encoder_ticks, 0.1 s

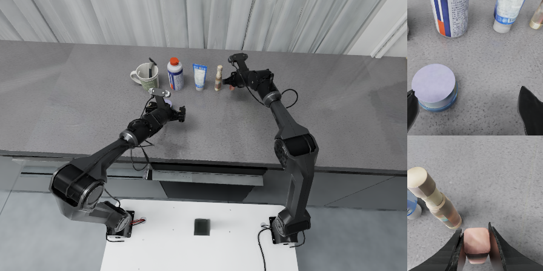R joints 14 118 -110 7 41 1, 548 -109 104, 65 28 -71, 32 -94 -7, 19. L joints -29 87 -58 34 17 -48, 397 136 89, 76 -16 -63, -19 -98 3, 88. Camera -109 8 795, 48 0 -88, 3 -100 2
2204,3395,796,2122,2509,2057,19,1723,3034,1386,2439,2246,1502,88

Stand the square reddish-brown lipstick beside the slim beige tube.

2198,3404,798,2053,2414,2078,0,1752,3041,1370,2392,2288,1558,88
